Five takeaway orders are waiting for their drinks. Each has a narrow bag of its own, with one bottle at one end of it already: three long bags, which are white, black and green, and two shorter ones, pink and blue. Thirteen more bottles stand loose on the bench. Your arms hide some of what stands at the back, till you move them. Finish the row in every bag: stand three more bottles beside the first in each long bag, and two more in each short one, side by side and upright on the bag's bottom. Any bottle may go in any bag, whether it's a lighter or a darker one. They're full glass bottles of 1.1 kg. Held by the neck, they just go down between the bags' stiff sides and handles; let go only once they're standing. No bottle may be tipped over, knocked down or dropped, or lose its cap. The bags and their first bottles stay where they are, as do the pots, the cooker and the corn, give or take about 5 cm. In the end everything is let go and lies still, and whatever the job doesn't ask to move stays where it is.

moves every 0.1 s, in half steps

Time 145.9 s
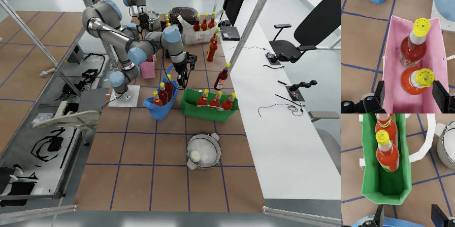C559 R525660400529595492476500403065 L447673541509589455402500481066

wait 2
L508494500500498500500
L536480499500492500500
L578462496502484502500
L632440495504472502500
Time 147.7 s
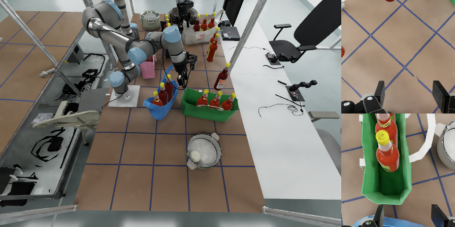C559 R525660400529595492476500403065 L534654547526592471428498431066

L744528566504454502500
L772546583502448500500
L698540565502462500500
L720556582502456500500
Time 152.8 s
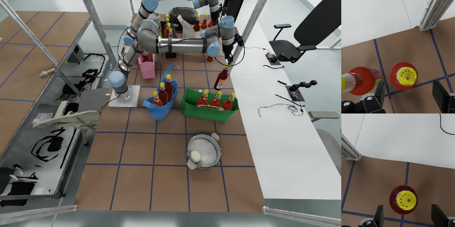C559 R612676472537593506515500401065 L606675575537592489472500404066

R510540500 L508548496
R510548500 L508554496
R510544500 L508548496
R510544502 L508550498
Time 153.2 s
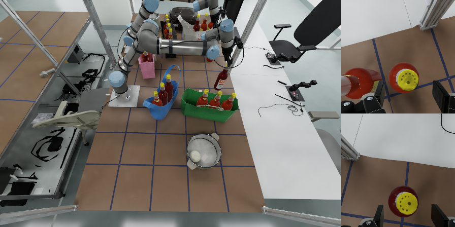C559 R613681472537593506515500401065 L608680575537592489472500404066

R510546502 L508550498
R510548502 L508552498
R510550502 L508554498
R510550502 L508556498
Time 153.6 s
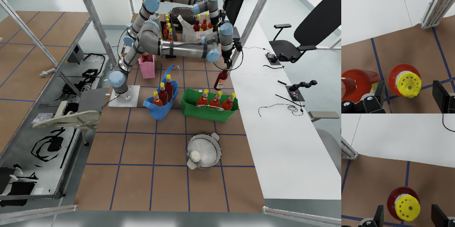C559 R614686472537593506515500401065 L609685575537592489472500404066

R512550504 L508556498
R510540502 L506544498
R508540504 L506544498
R508540504 L508546498
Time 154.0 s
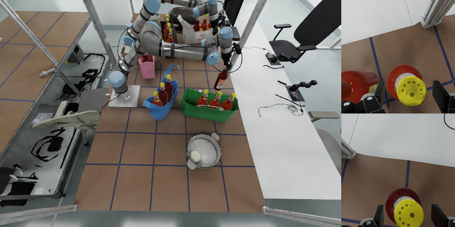C559 R615691472537593506515500401065 L609690574537592489472500404066

R508536504 L506542500
R506532504 L506536500
R506526502 L504530500
R504518502498500500460 L502522500500500500460
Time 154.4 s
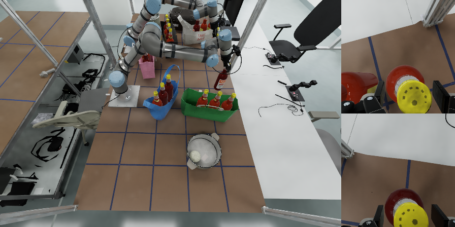C559 R616695473537593506515501401065 L610694574537592489472500404066

R502512502498500500460 L500516500500500500460
R502508502498500500460 L500512500500500500460
R502504502 L500510500
R502504502500500500460 L500508500500498502460
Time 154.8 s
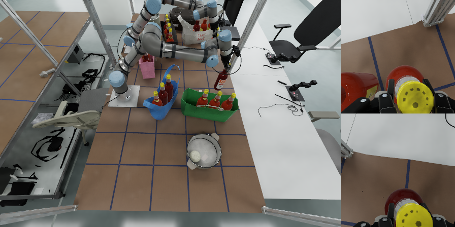C559 R616696473537593505515500401037 L610695574537592489472500404039

R502502502500500500462 L500508500500498502460
R500502502500500500462 L498508500502498502462
R500502502500500500462 L498508500502500502463
L498508502502500502463
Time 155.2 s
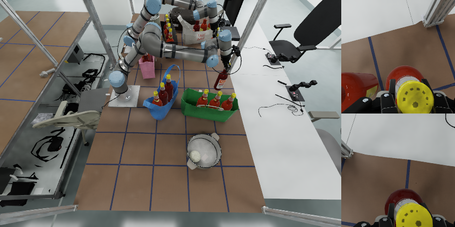C559 R616696473537593505515500401037 L611695574537592489472500404037

L498508502
L498508502
L498508502
L498508502
R494490496 L498492502
R488478494 L498478502
R470458483 L494452504
R451436473 L490424506500502500490
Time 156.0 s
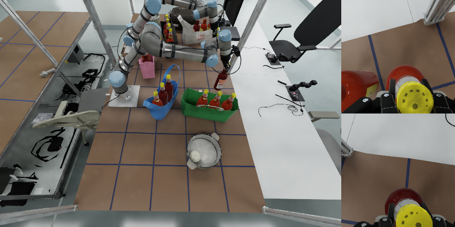C559 R615695472536593505515500401037 L610694574536593490472500404037

R427410458 L482392510
R407390446 L474366517
R388382439 L461356523500504498490
R409404450 L467384521
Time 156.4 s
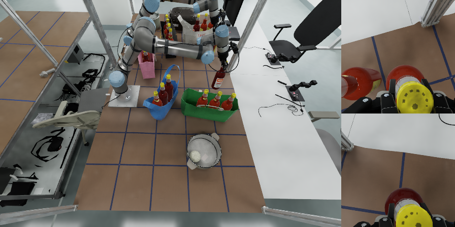C559 R605685466536593505515500401037 L607682576535593489471500404037

R403404449 L459384525
R399402445 L451384529
R386396439 L439376536500504498490
R376388431 L427368542
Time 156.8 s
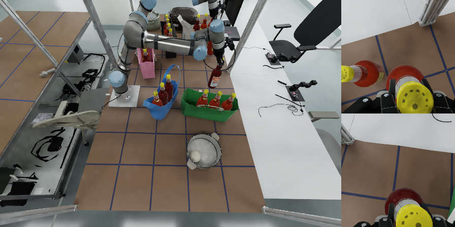C559 R593674460536593505515500401037 L601669579535593489470500405037

R403410447 L439396536
R399410445 L433398538
R395408445 L425398542498504498490
R384400437 L413390548
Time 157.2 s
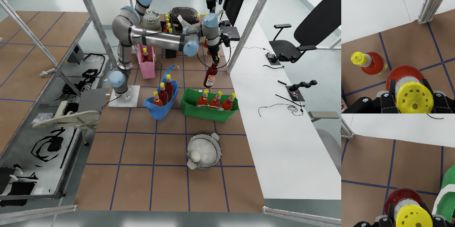C559 R580664453536593505515500401037 L593657584535593488468500405037

R374394433 L399382557
R401414447 L419406544
R397414447 L413406548500504498490
R395412445 L405406550
